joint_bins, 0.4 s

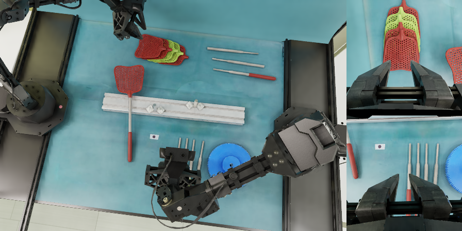R joints 33 35 -18 -30 91 126, -152 -28 101, 58 4 -81, 2 -100 -3, 19. L joints 55 13 19 -43 49 88, 295 132 98, -9 -56 -82, -99 12 2, 34. Camera -239 -27 897, 29 2 -96, 11 -99 1

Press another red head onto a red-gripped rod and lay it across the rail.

129 134 136 131 118 137 76 128 128 128 128 128 128 145
